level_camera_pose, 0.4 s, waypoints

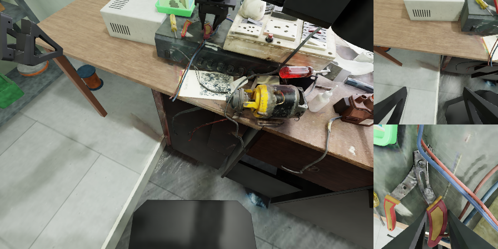R 64 285 500, -9 98 19, 99 10 -4, 29. L -292 209 297, 21 74 64, 95 0 -31, 79. Base. Camera 410, 0 87 49, 100 0 0
R516571375491598519599510496029 L427552324521574564595500469079 B500500500

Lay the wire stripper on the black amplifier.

R517573376493598519600508495000 L427552324521574564595500469080
